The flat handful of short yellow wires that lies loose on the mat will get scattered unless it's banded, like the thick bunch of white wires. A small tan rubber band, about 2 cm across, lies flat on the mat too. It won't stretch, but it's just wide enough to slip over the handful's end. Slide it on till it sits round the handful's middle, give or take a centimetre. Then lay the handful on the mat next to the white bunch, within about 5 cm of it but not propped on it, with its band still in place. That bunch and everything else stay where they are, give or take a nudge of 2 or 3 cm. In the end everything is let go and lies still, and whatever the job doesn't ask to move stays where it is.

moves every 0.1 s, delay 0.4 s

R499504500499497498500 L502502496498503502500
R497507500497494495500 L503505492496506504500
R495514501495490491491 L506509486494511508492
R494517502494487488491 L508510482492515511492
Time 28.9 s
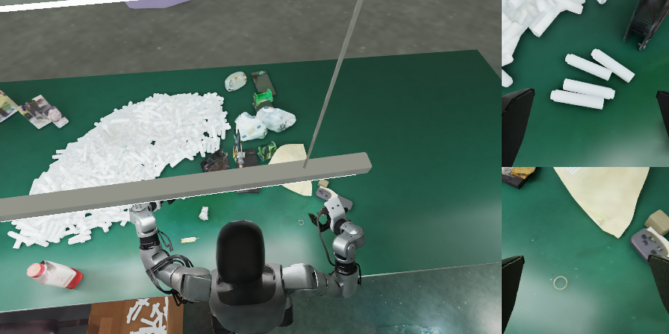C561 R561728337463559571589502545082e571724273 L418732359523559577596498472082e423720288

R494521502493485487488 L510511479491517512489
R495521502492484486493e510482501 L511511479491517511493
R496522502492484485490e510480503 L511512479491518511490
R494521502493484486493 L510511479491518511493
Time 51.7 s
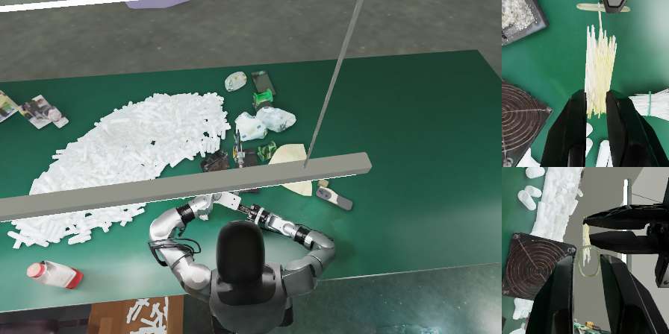C561 R482741347409502542488403478016e559725301 L470742353510597524461526411012e433697308

R497499503
R497500505
R497502505
R498502503
R499502501
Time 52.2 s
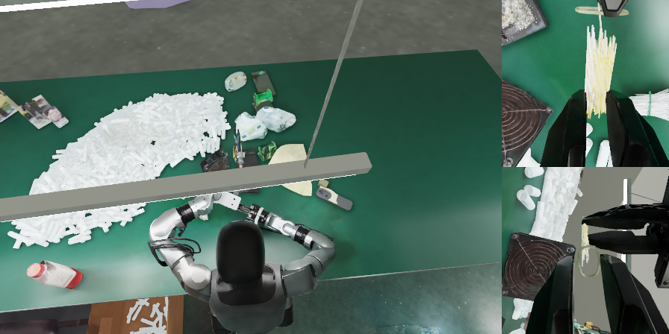C561 R481740347409501542489403478016e559725301 L470742353510597524461526411012e433697308

hold
hold
hold
R499502499
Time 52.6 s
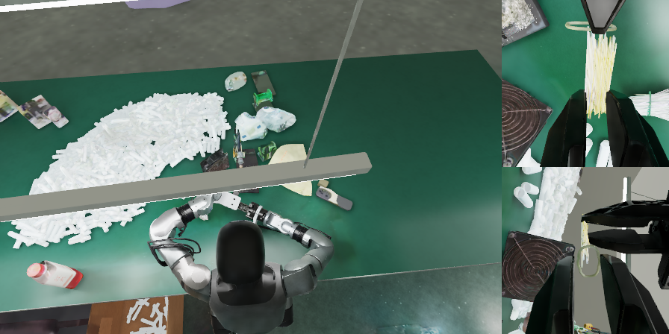C561 R480740349409501542489403478016e557725302 L470742353510597524461526411012e433697308

R499502498
R497501498
R495501498
R493501500
R491500501
R492500504
R493501504
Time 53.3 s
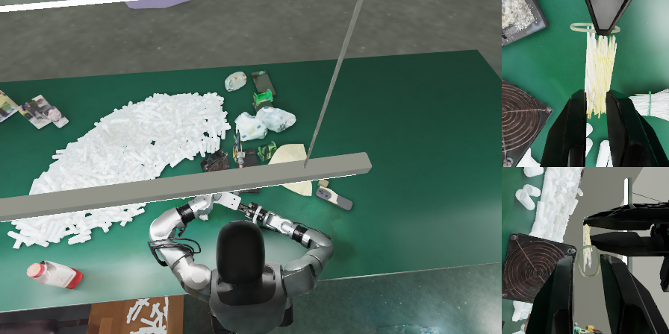C561 R480741348409502542488403479016e557725302 L470742353510597524461526411012e433697308

R494501504
R494501503
R494500504
R494500504
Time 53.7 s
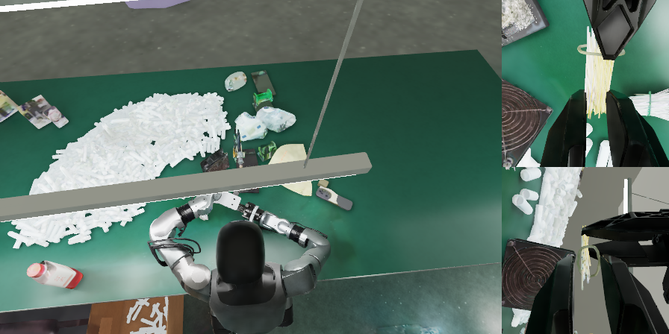C561 R477740349409501542489403479016e555726303 L470742353510597524461526411012e433697308

R496500503
R498501501
hold
hold
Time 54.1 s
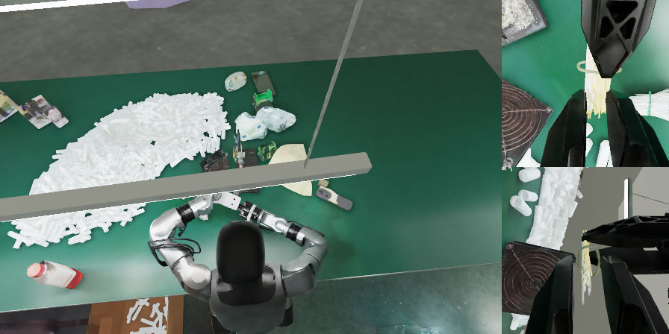C561 R474741350409501542489403479016e553726304 L470742353510597524461526411012e433697308

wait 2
R500500500501500500528
R500500500501500500528
R500500500501500500516
hold
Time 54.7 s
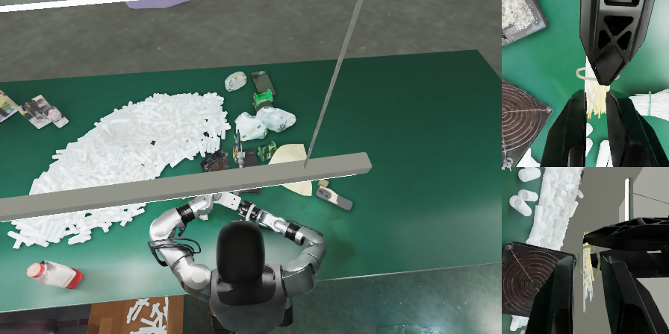C561 R473741350409501542489403479016e552727305 L470742353510597524461526411012e433697308

hold
hold
hold
R506502498
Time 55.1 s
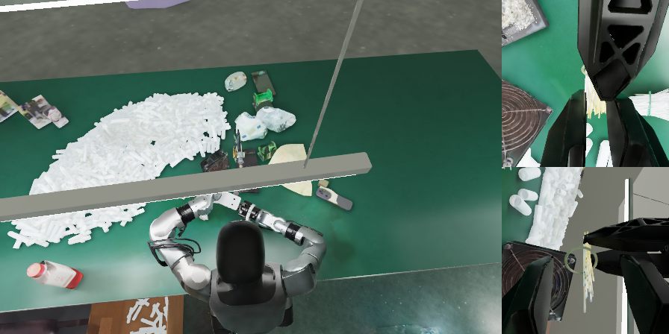C561 R473741350409501542488403478043e552727305 L470742353510597524461526411012e433697308

R512505496
R519504492
R521501489
R519498488
R511496493
R508495494
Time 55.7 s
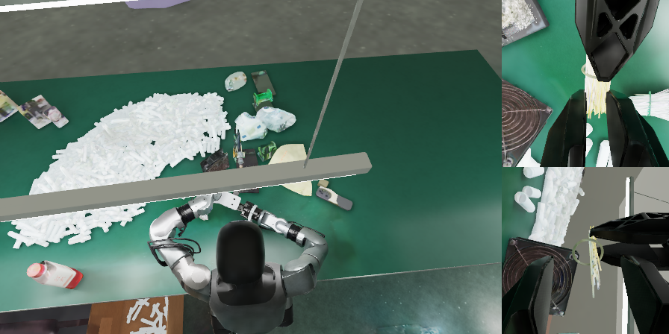C561 R476742350410502543488403479043e554726303 L470742353510597524461526411012e433697308

R509497494
R511498495
R509497496
R508497496
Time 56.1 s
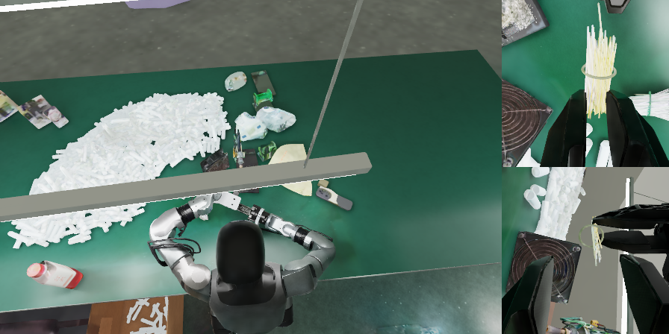C561 R482743347410502543488403478043e559725300 L470742353510597524461526411012e433697308

R508498496
R507498496
R507498496
R505499498
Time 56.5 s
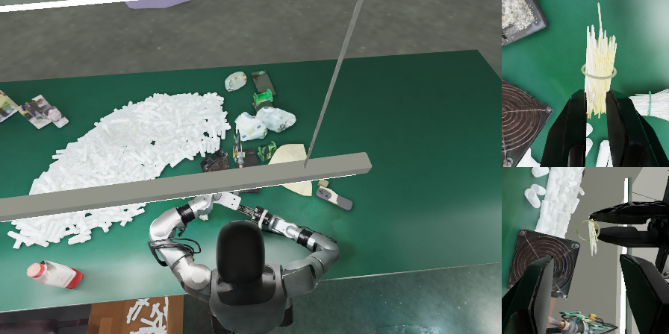C561 R486742345410502543488403478043e561724299 L470742353510597524461526411012e433697308

R503499499
hold
hold
hold
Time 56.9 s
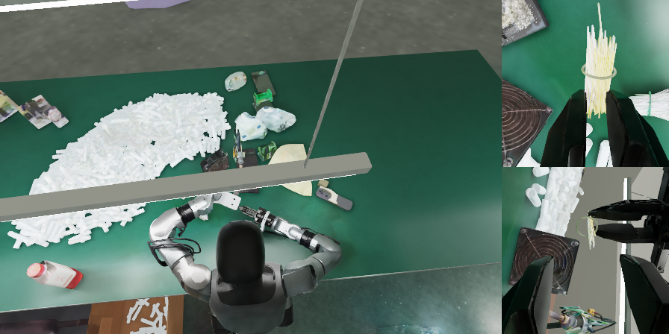C561 R488742344410501543488403478043e563723297 L470742353510597524461526411012e433697308

R515493501 L499501499499504500500
R527486503 L499502499499507501500
R526486503 L498502499499507501500
R512490501 L496505498498511503500
R502495500 L493507498497516504500
R501498501 L492509498497521505500
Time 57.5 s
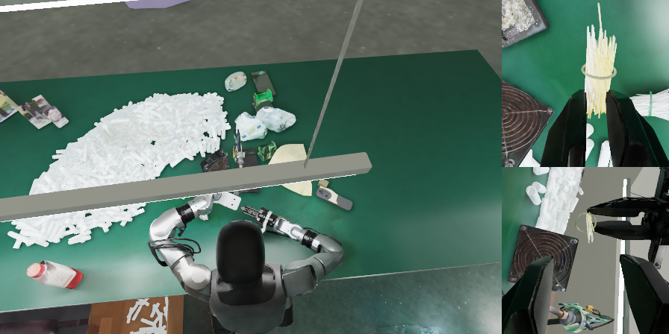C561 R491741344409502542487404477043e565722297 L471742353511597523459526412012e433697308

R501499501 L491510498497522506500
R501499501 L492510497497523506500
R501499501 L491510497496522506500
L493510496496523505500
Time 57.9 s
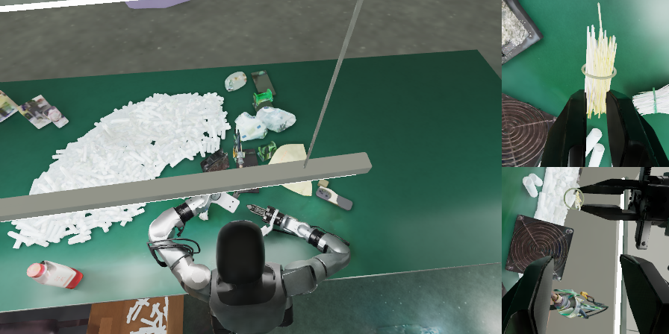C561 R495738344409501542488403477043e568718295 L470743352512597519446523419012e432697308

L493510496496523505500
L492510496496523505500
L492510496496523506500e508497506
L492511496496523506500e509497507
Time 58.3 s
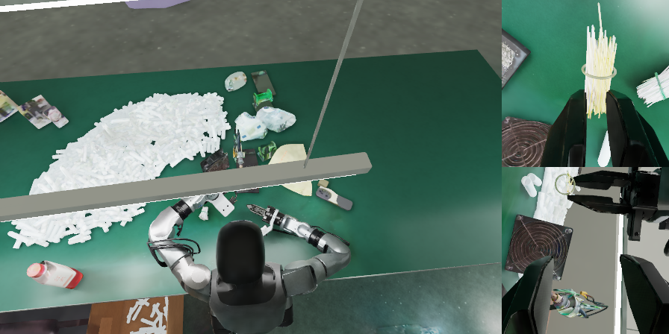C561 R495738344409501542489403478043e568718295 L468746351510599513425516436012e433697308

L492511497497523505500
L491514496496522505500
L491514497496522505500
L492521496497519505500
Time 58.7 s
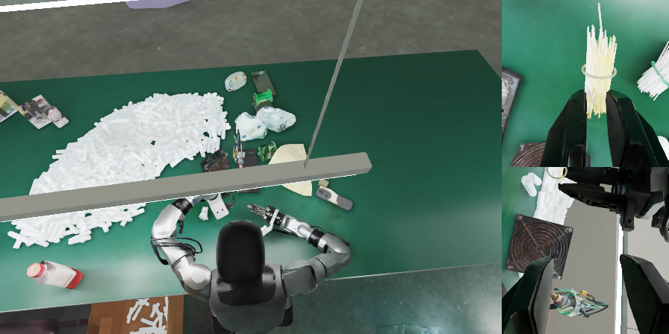C561 R496738344409501542489403478043e568718295 L466749350507600507410510459012e435698310

L492525496497516504500
L492520497498509504500
L495517499499504503500
L495516499
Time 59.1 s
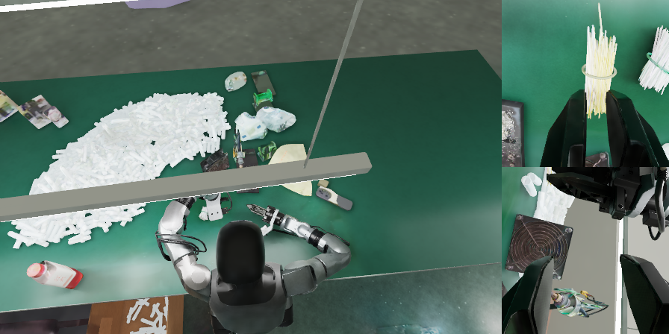C561 R496738344409501542489403478043e568718295 L465753350504600502401504484012e439699313

L497517499
L498514500
L498511500
L498510500
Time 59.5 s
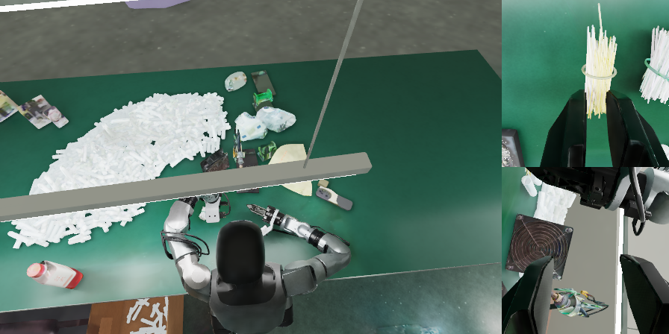C561 R496738344409501542489403478043e568718295 L464760349501600500400501495012e442702314

L498507500
L498507500
L498508499
L499509499
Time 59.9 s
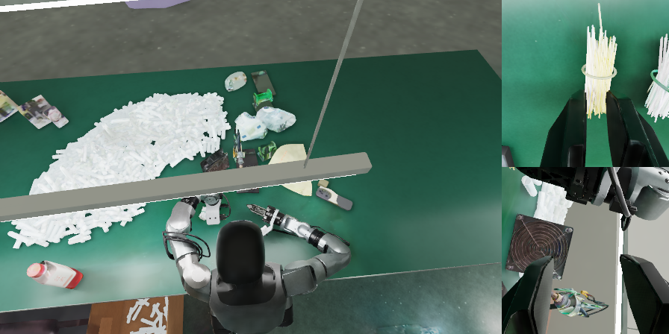C561 R496738344409501542489403478043e568718295 L463765349500600500400500495012e443704315

L499507499
L499504500
L497503499
L498503499
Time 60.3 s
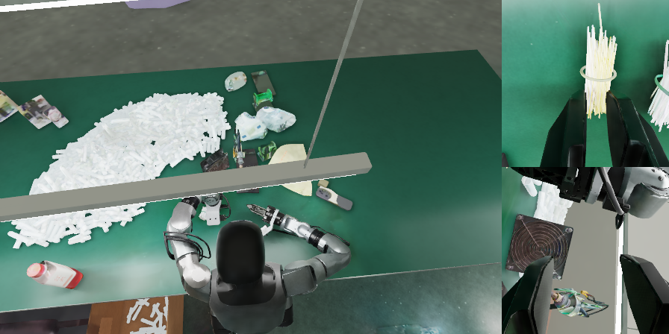C561 R496738344409501542489403478043e568718295 L463767349500600500400500495012e444705315

L498503499
L497502498
L498502498
L498502498
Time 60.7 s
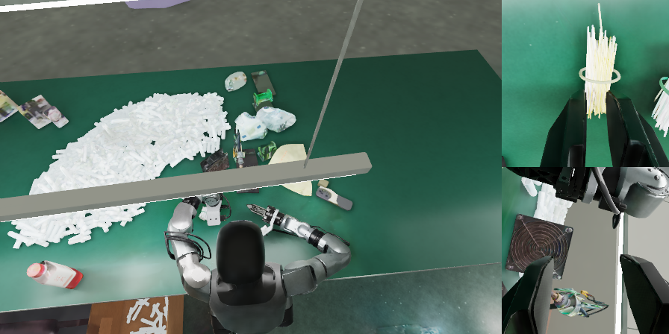C561 R496738344409501542489403478043e568718295 L464768349500600500400501495012e444706315

L498501499
L498501499
hold
hold
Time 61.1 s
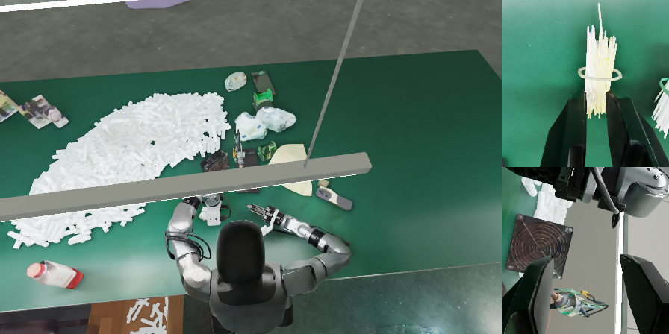C561 R496738344409501542489403478043e568718295 L463768349501600500400501495012e444706315

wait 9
L500500500500501500513
L500500500500500500513
L502499501500500499509
L504499502
L504499502
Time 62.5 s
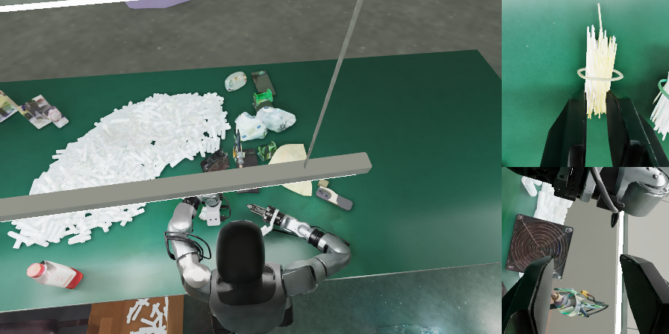C561 R496738344409501542489403478043e568718295 L463768349500600500400500495012e444706315

L503499502
L502499501
L501493501
L501487501
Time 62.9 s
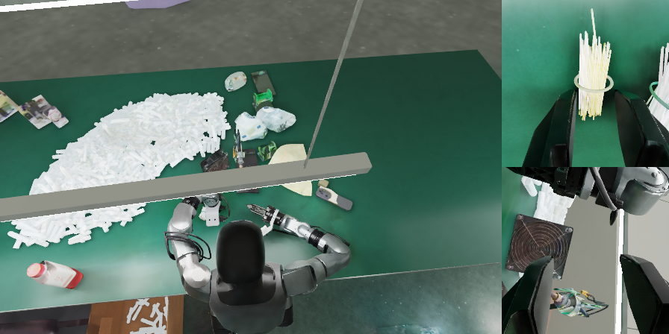C561 R496738344409501542489403478043e568718295 L462769348499600499400499495024e444706315

L501476501
L502468500
L503464500
L504464499
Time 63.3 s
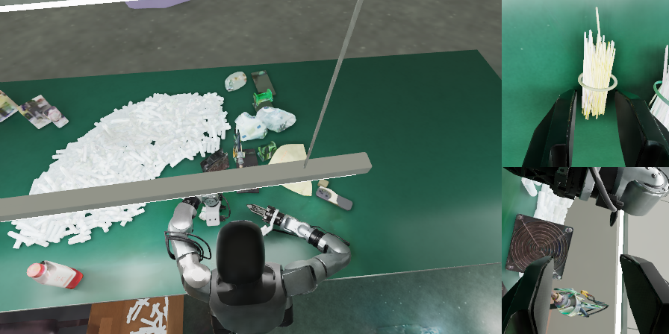C561 R496738344409501542489403478043e568718295 L462768349499600499400499495024e444705315

L503477499
L501490498
L501497499
L501498500
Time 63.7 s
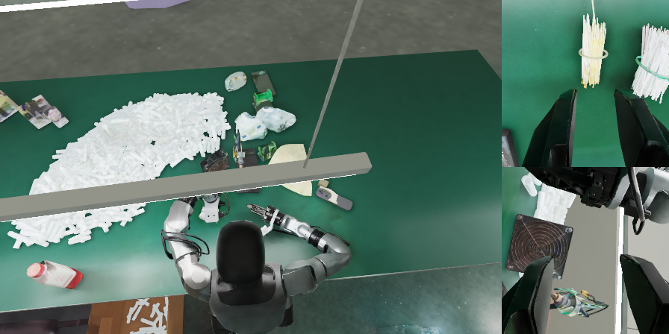C561 R496738344409501542489403478043e568718295 L462758349499600500400499494024e442701314

L500498500
L500498500
L500498500
hold
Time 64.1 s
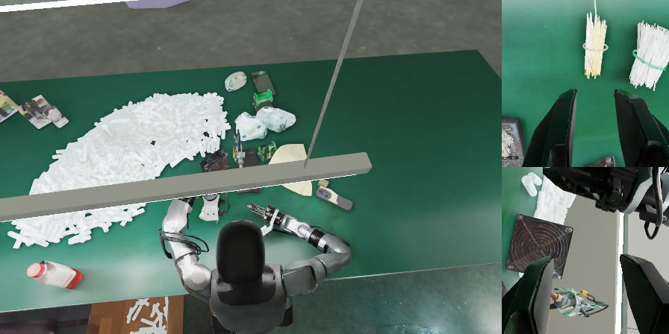C561 R496738344409501542489403478043e568718295 L463754349499600500400499495024e442699314

hold
hold
hold
hold
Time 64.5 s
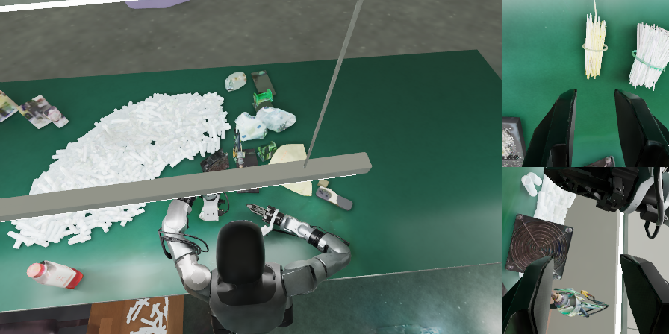C561 R496738344409501542489403478043e568718295 L463754349500600499400500495024e441699314

hold
hold
hold
hold
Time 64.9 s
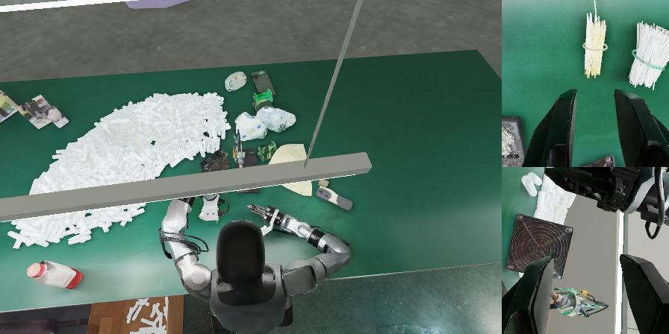C561 R496738344409501542489403478043e568718295 L463753349500600499400500495024e441698314

hold
hold
hold
hold
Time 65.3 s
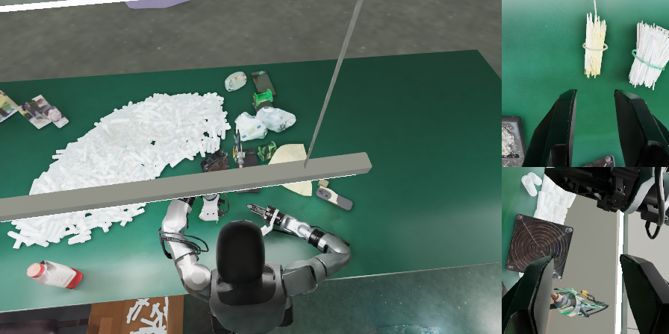C561 R496738344409501542489403478043e568718295 L463753349500600500400500495024e441698314

hold
hold
hold
hold
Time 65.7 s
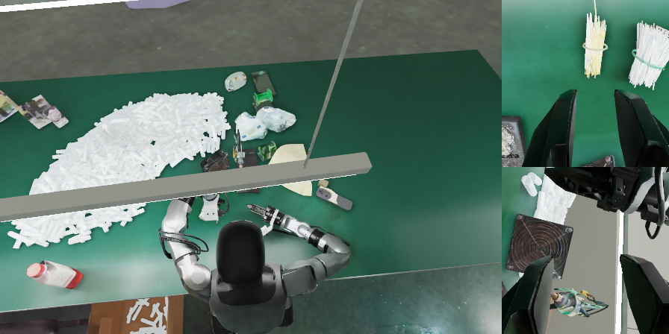C561 R496738344409501542489403478043e568718295 L463753349500600500400500495024e441698314

done
